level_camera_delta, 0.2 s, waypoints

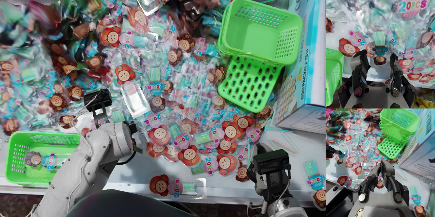R 225 936 107, -21 41 89, 97 0 23, 0. L -120 1081 174, 1 96 29, 95 -10 31, 58. Camera 1129, 0 98 21, 100 0 0

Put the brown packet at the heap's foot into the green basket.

R500500500500500500500 L500516508500500500498
